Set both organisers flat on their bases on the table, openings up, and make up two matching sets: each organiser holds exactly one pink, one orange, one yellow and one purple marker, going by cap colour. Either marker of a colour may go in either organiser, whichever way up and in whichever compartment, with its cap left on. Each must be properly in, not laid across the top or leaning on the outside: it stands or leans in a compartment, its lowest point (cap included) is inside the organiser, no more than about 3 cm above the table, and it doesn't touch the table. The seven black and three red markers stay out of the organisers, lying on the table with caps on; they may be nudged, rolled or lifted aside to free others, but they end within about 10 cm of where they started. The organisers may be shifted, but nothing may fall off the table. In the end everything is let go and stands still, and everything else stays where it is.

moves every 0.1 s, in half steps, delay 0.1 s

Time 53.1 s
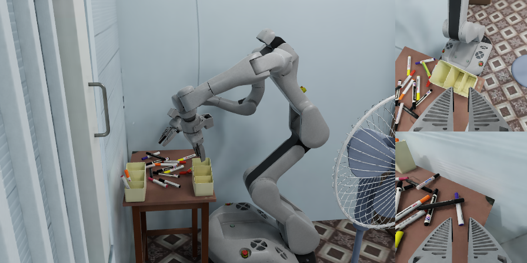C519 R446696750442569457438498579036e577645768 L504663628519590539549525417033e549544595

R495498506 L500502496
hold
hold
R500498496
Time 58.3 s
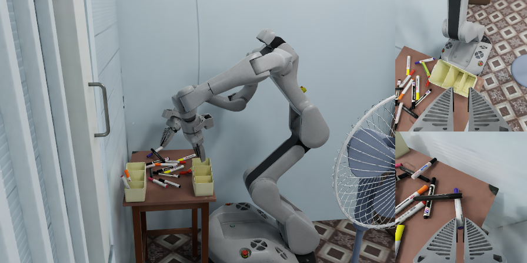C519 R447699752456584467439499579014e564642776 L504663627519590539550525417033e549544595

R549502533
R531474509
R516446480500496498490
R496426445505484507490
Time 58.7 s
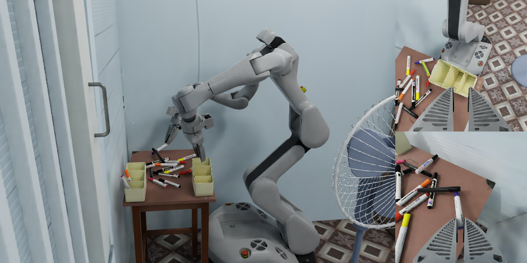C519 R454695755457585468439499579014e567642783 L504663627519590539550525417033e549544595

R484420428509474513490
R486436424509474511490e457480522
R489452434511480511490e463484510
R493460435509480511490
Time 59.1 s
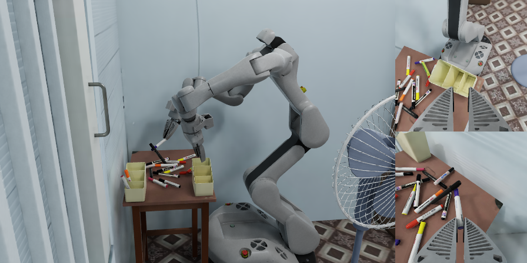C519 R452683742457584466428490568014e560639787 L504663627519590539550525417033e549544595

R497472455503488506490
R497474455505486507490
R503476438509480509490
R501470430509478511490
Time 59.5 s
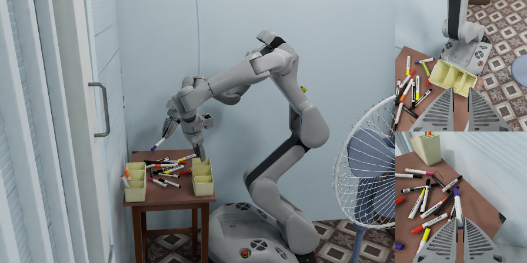C519 R452678729457583465420482557014e555637787 L504663627519590539550525417033e549544595

R501468432511478511490
R503468430513476511490
R502470440511480511490
R504472442511478513490
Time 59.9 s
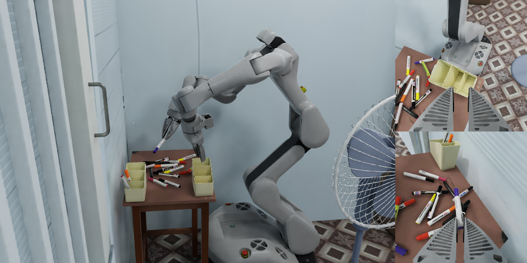C519 R454674717457583466414473543014e550635786 L504663627519590539550525417033e549544595

R511474435513474513490
R509476449509480509490e463476510
R507472450511478511490e454468513
R512472443515474514490
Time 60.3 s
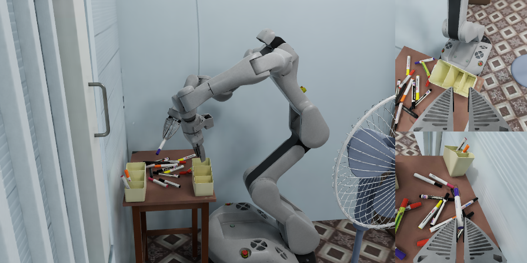C519 R456670706456583465411464527014e544632786 L504663627519590539550525417033e549544595

R506476460511482509490
R506474460511480511490
R516478447515474514490
R521472438516468516490e440448500
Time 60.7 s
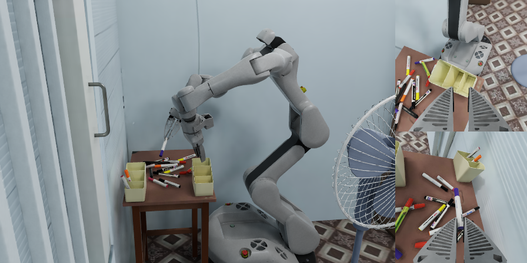C519 R460667695456583467411455506014e535625786 L504663627519590539550525417033e549544595

R518466440518468516490e432436497
R511460451518470518490
R513462449518470516490
R522468448519468514490
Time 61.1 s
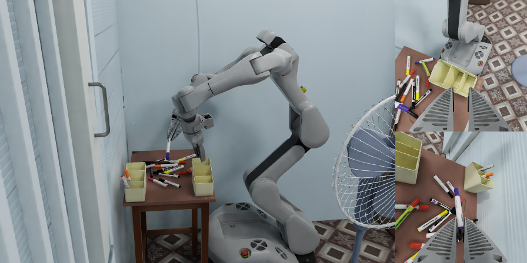C519 R465664686455583468416448483014e526616785 L504663627519590539550525417033e549544595

R519468450518468516490e444428480
R521472452518466516490e444422480
R517462454518468516490
R523468454521468514490
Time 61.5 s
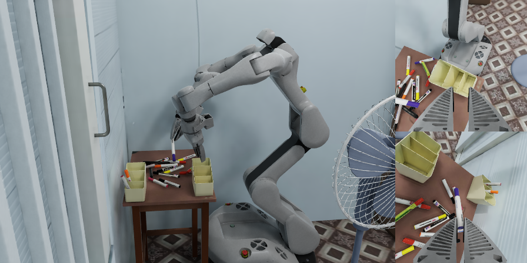C519 R470659676454583469430445455014e515603780 L504663627519590539550525417033e549544595

R527474457521466514490
R525474456521466514490
R525478458521468514490e466420460
R526480461521468514490e468412458
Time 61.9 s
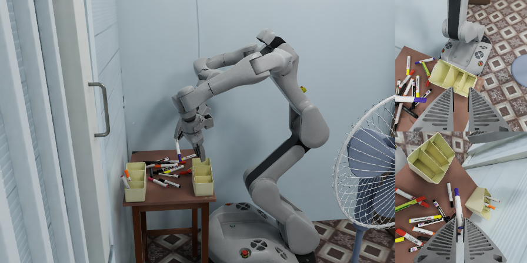C519 R476656669454584471445448435014e510593774 L504663627519590539550525417033e549544595

R520470460518466516490
R524478460521466514490
R530488465523468512490e487428454
R532488467523468510490e489420451
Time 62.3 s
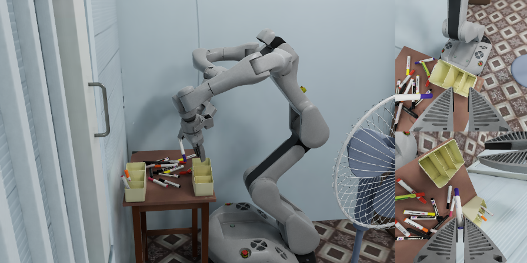C519 R481653662453584472466454418014e506580766 L504663627519590539550525417033e549544595

R524480462521466512490
R524486464521466512490
R529492471523468512490e505432452
R529494473523468512490e509424451
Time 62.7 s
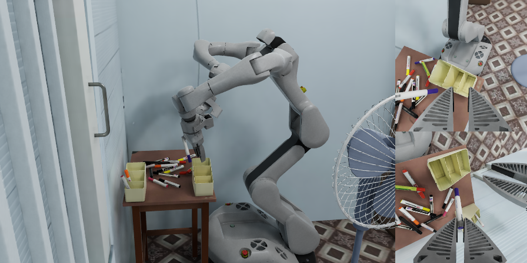C519 R486651655453584474489465407014e505568757 L504663627519590539550525417033e549544595

R524488466521466512490
R514494481513480507490
R515500488513484505490e513452469
R517502488515480506490e516444465
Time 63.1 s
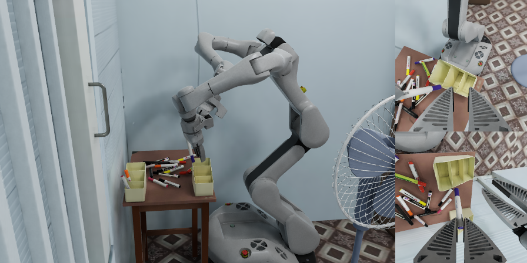C519 R490649650452584475508476403014e507557750 L504663627519590539550525417033e549544595

R512494481513478507490
R511500489512484505490
R513504493508490505490e514470477
R512506497508492503490e514468479
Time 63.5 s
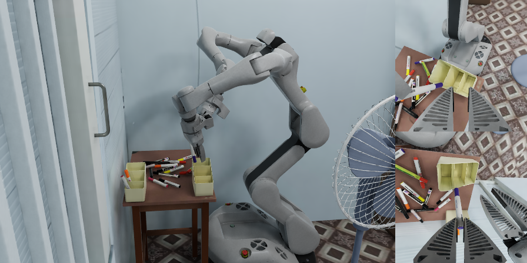C519 R493649647452584476521484404014e509550745 L504663627519590539550525417033e549544595

R508500497506492503490
R506502497506492503490
R508506499506494503490
R508504497506494503490
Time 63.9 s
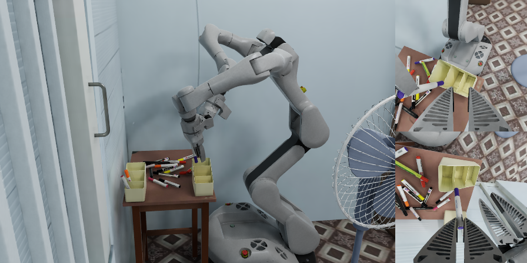C519 R495649646451584476527488404014e511546742 L504663627519590539550525417033e549544595

R504504500e509484491
Re507486495
R498502504
R500504504
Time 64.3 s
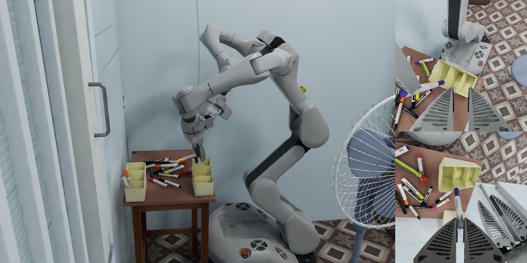C519 R496649645451584476529490405014e512544740 L504663627519590539550525417033e549544595

R502504504
R502504504
hold
hold
hold
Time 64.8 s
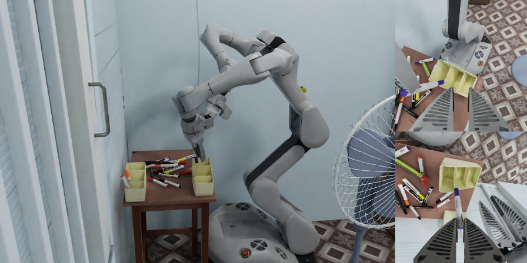C519 R496649646451584477529490405014e512544740 L504663627519590539550525417033e549544595

hold
R501508492492500501490
R504516484483502504490
R510540485488502503490 L482484498502498500500
R517564488 L464468496502494500500
R515550490 L472474497
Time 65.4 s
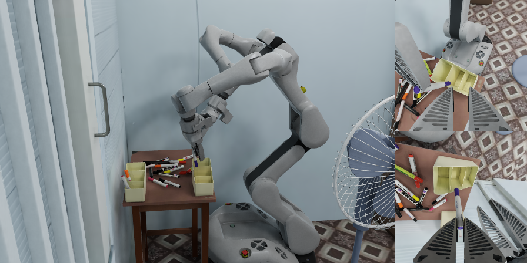C519 R496655644449581472528485405014e512548739 L502662627518590540551526418033e549544595

R515550492 L461494504500484502500
R513560495 L444508514502470502500
R513548495e497556494 L454508513504476502500
R513548493e496562496 L456518515504474500494
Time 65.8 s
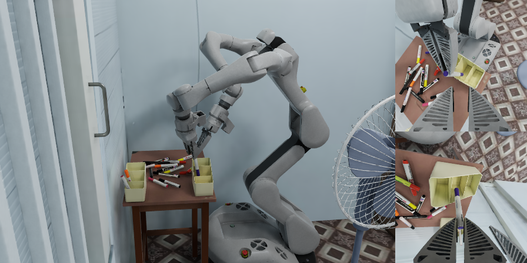C519 R499665643449581472529485405014e512555736 L494661628512590542561527425033e547544597

R514562499 L445530522506466501494
R512546501 L462524516504476500500
R511528495 L468528517504474498500
R505528494e502542500 L455534525508466499500
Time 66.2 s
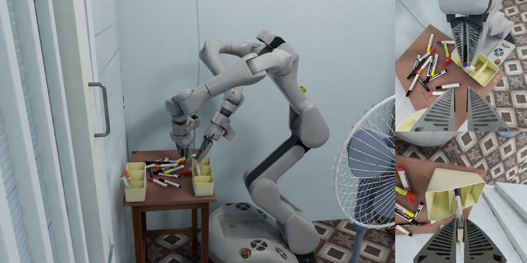C519 R500675644450582472529485405014e512564735 L485665631503589546573529439027e546546597

R505520494500500500519e500540504 L453542527510460499500e512528485
R506512501500502500519 L459544526510460497500e516528484
R512482503498500500517 L467544525511458495500
R517458506 L469544523511460495500
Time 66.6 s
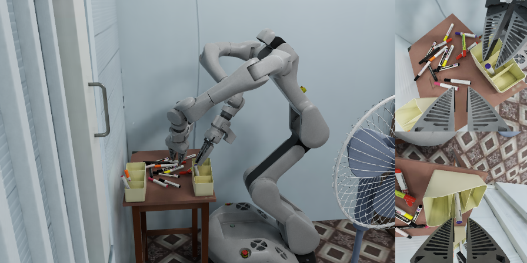C519 R501677644449581472529485405030e512568735 L475672636491585551587532462027e548550595

R494444521 L472540521511460495500
R472446537 L476538518511460493500
R475464529 L489524511507476495500
R467482529505504494500 L493518507504482496500
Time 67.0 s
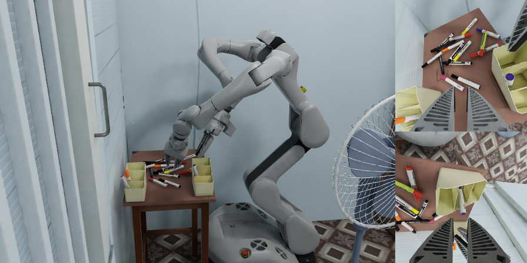C519 R500669648449581471529484405032e509562741 L470679640480582553594531488027e550554593

R456494540507506489500 L489516511506480497500
R439492548507508487500 L489522511509476495500
R456492532505506490500 L495516506506484497500
R458490532503506492500 L497516506504482496500
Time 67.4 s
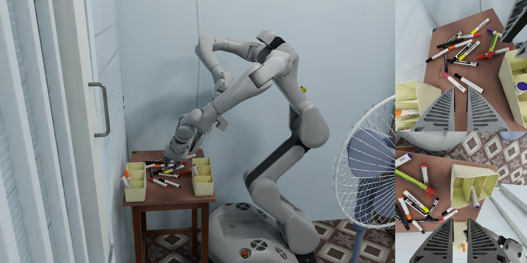C519 R492668657454586477524488404032e506559749 L467682642474580554596529502027e550555592

R453494541505506490500 L491516507507478495500
R442492550507508491500e495478546 L491518509509476493500
R458492532503506494500e497480528 L495514506506484497500
R460492536503506494500 L497514506504484496500
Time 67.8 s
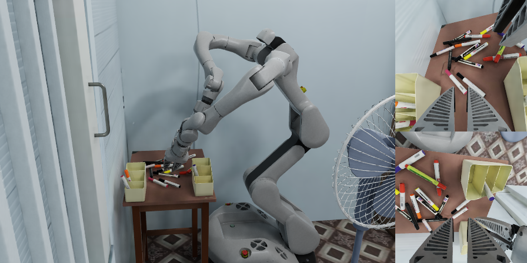C519 R484667664459590482520490402032e505556757 L466685643469579554595526517027e551557592

R455496547505506490500 L493514507507478495500
R444496556507506491500 L493516507507476493500
R460496538505504494500 L498512504505484494500
R464494538503506494500 L498512504505484494500
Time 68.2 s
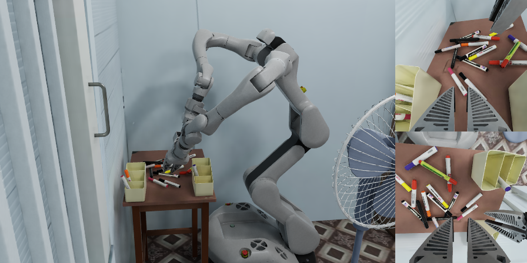C519 R476667673464592487516492402032e505554764 L464688644464578552593522531027e552558591

R458496550505506490500 L495512506507478495500
R449496561505506490500 L495514508509476493500
R463496542503504494500 L499510506507484495500
R465496543503506494500 L500510504505484494500
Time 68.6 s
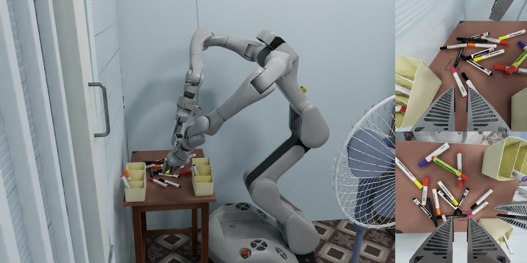C519 R468666683469595491512495401032e505553770 L463690645460576550588516545027e552559590

R460498552505506492500 L498510504507480493500
R453496561505506492500 L498512504507478493500
R467496543503504494500 L498510504505484494500
R469496545503506494500 L500508504505484494500
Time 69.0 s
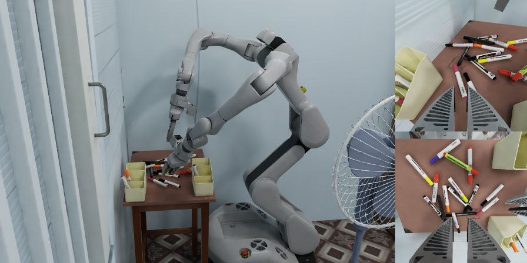C519 R462666692473596494509497400032e505553774 L462692645457576548582511556027e553560590

R464498555505506492500 L498508504507480493500
R457496566505506492500 L500510504507478491500
R471498545503504494500 L502508504505484494500
R475500548503506494500 L502510504505486494500
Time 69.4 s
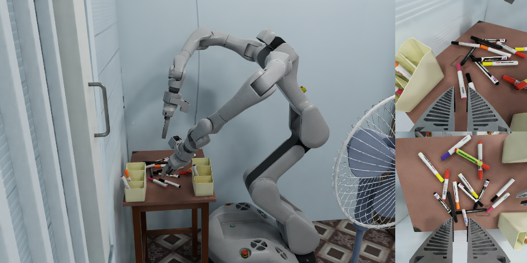C519 R455665702477597498505499400032e506554777 L461693646454576545574505567027e553561590

R470500557503506492500 L500512504505482492500
R465500569505506492500 L497514506505480490500
R477502548503504494500 L501510508505488492500
R479502548503504494500 L503506506
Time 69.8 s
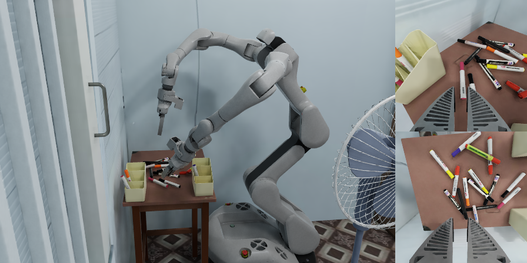C519 R449664712481598500502501400032e506555780 L461695646452577542566500575027e552561590

R476502560503504492500 L502504502
R468502571503506492500
R481504548503504494500
R483502550501504494500
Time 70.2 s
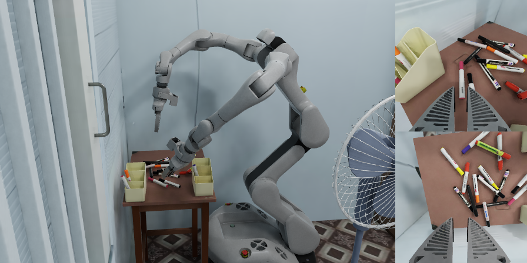C519 R444664723485599502499502400032e506556782 L461696646452577542565499576027e552562591

R480502560501506494500
R472502573501506494500
R483502548500504496500
R485502551500504496500
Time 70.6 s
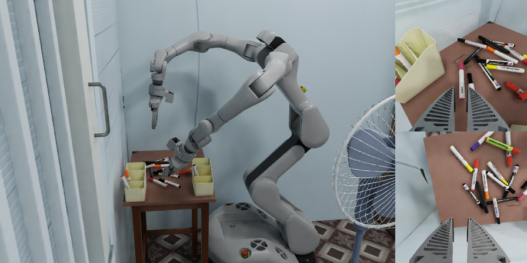C519 R439663735489599503496502400032e506559784 L461696646452577542565499576027e552562591

R481500562501504494500
R478500576501506494500 Le493492505
R487504551 Le491492505
R489502551498502498500 L490488503
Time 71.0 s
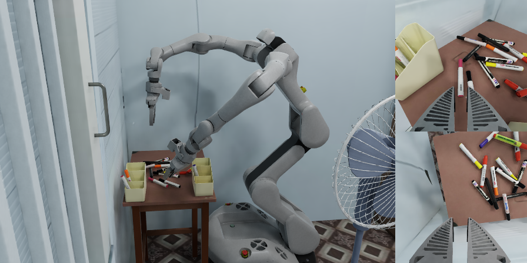C519 R435662746491600503493502400032e506562784 L462697646453578542565498576027e551562591

R485498565498502496500 L494494501
R484496573498504496500
R491500549
R496498540496502500500
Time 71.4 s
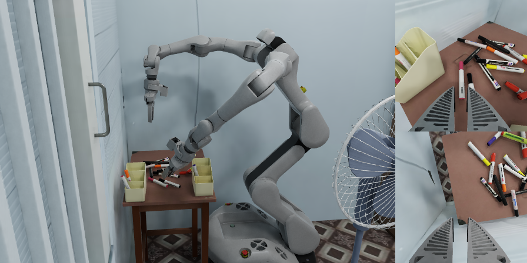C519 R432661756493600502491501400032e506565784 L461696646452577542565498576027e551561591

R496494534494502499500
R496492536494502499500e503512508
R497496530
R499498524496500500500
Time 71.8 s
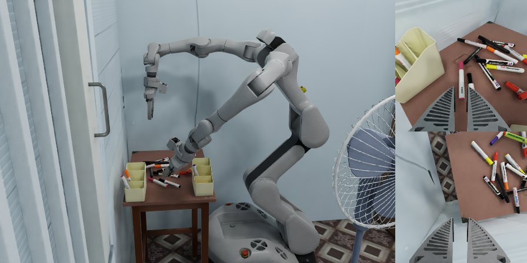C519 R431659762493600498490497401032e506566785 L461696646452577542565498576027e551561591

R500500518e503504508
R500500516
R500498516500500500500e501504506
R501500514e501504508
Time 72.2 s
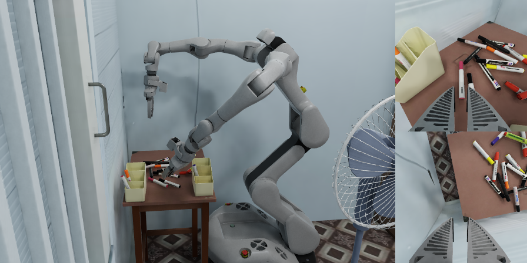C519 R430658765493600496490495401032e506567784 L461696646452577542565498576027e551561591

R501502512498502500500
R501502512e502506502
R503502510
R503504508
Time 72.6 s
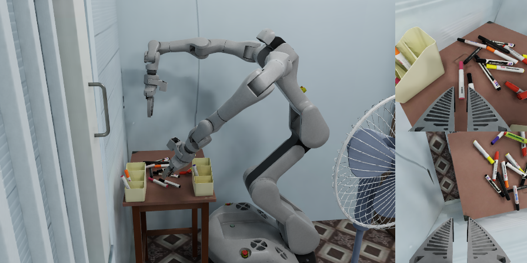C519 R430657767492600495490494401032e506568784 L461696646452577542565498576027e551561591

R503504506
R504504504
R502504502
R502504502
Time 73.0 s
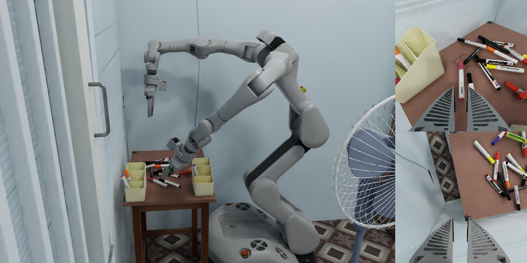C519 R430657768492600495489494401032e506568784 L461696646452577542565498576027e551561591

hold
hold
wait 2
L500520504505498507500
L501540508508494515500
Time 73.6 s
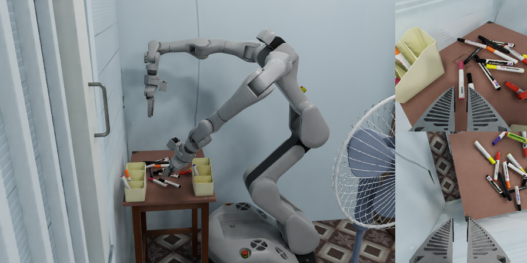C519 R430658768493600495490494401032e506568784 L461696647451576543565499576027e551562592

L505556507505496509500
L503556510
L495540510
L499530506
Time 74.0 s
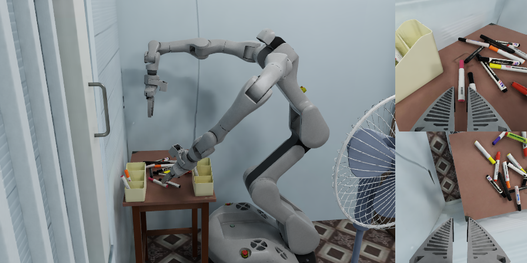C519 R430658768493600495489494401032e506568784 L460704649447572544563499578027e548569593

L500518502
L500512502
L500506500500500500481
L500504498500500500481
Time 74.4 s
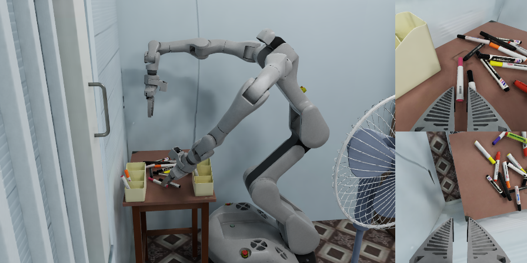C519 R430658768493600495489494401032e506568784 L459707649447572544563499577021e546571595

L500502498500500500492
L500502498500500500495
L502486496498504500495
L504468496494508497495
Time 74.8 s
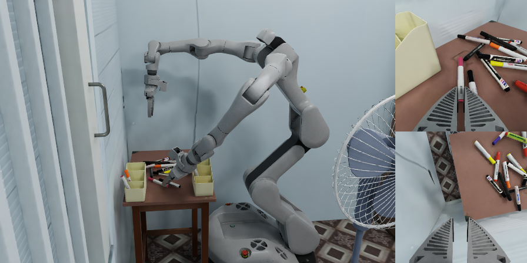C519 R430658768493600495489494401032e506568784 L459707649447572544564499577013e546571595

L511448489488516495490
L514434485483526494490e528440481
L516424478478530496504e532436481
L523426474479530494500
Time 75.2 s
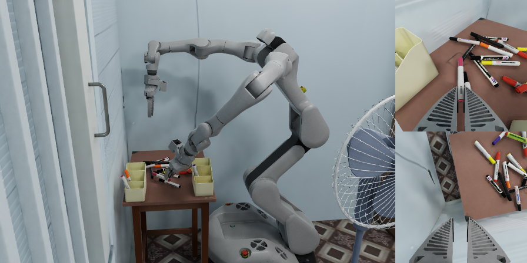C519 R430658768493600495490494401032e506568784 L463698649456578545574503567013e550562592

L527426475478530496500
L523424474476532497490
L525428474476532497490
L523428472476532499504
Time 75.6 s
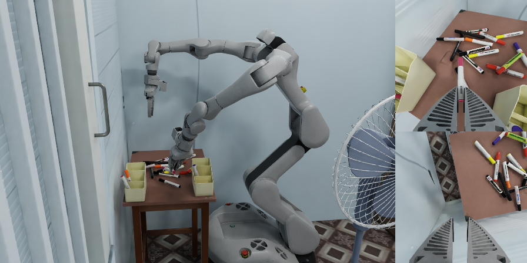C519 R430658768493600495490494401032e506568784 L471683644472587540589509544013e555549590

L523432470478532502500
L521434472478530502500
L519438472476530501490
L519440470474532501490
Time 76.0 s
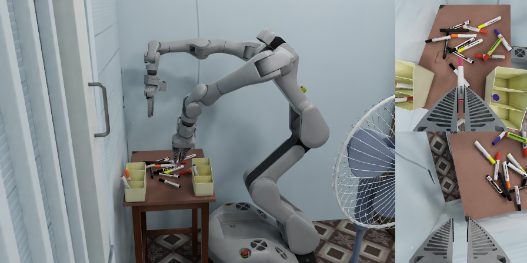C519 R430658768493600495490494401032e506568784 L477673640479592533596513524013e559541591

L517442470474532503504
L515444469476530503500e522466502
L513448471476530503500
L513452473473530505490
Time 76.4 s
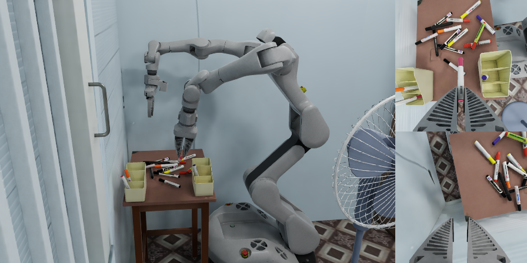C519 R430658768493600495490494401032e506568784 L482662633485597518599516497013e563532592

L514454477473530505490
L512452479473530505504
L510456479473530505500
L510460483471530507500e516478504
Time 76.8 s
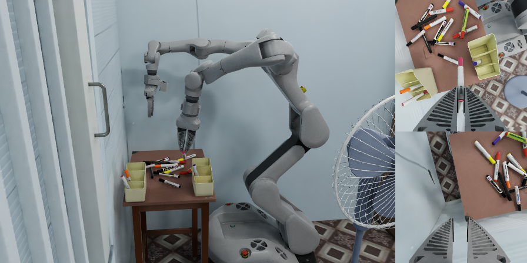C519 R430658768493600495490494401032e506568784 L485654628485599503595515473013e565526594

L512464485471530507490e512480505
L513470487471526507490
L510472485469526507504
L509474487469526507500
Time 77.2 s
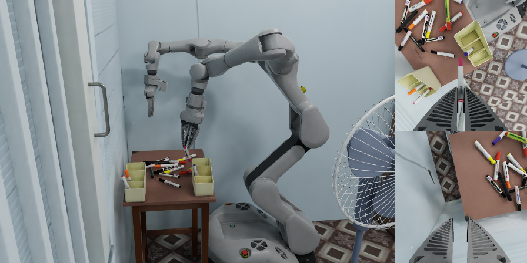C519 R430658768493600495490494401032e506568784 L488649626480597487587512452013e566520597

L511480491469524507500
L511482495467522507490
L510488499465522506490
L510494505467522507504
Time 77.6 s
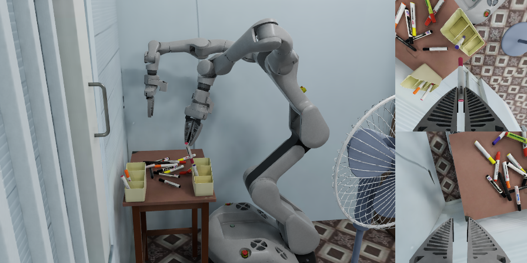C519 R430658768493600495490494401032e506568784 L490645625473592472578504438013e563514603

L510500503479514504500
L508506501488508501500
L504506498490506501500e472488539
L504508500488506503490e467486547
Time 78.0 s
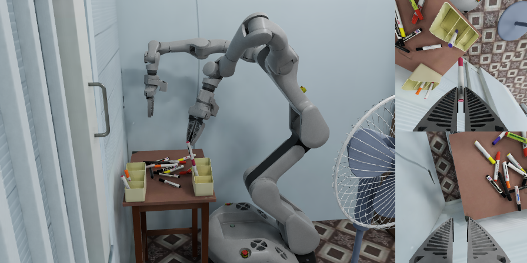C519 R430658768493600495490494401032e506568784 L491646626468587463572497431013e555510612

L506508499488506503490
L506510503488506503504
L502506502494504501500
hold
